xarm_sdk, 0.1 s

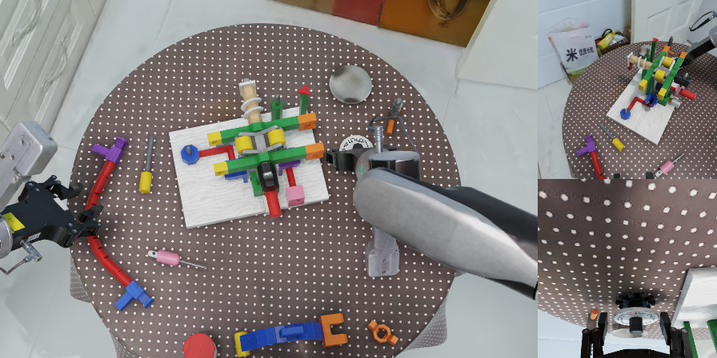R 522 -116 38, 49 8 -87, -16 99 0, 62. L 377 243 186, 51 -45 -73, -66 -75 0, 31. Camera 123 -6 1075, 32 2 -95, 6 -100 0
right.set_servo_cartesian([522.3, -116.4, 37.9, -180.0, 30.0, -170.9])
right.set_gripper_position(758)
left.set_servo_cartesian([377.4, 243.3, 186.3, -180.0, -42.9, -41.6])
left.set_gripper_position(381)

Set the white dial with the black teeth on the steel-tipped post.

right.set_servo_cartesian([523.4, -114.6, 32.4, -180.2, 30.0, -171.0])
right.set_gripper_position(718)
left.set_servo_cartesian([377.5, 243.3, 186.2, -179.9, -42.9, -41.6])
left.set_gripper_position(385)
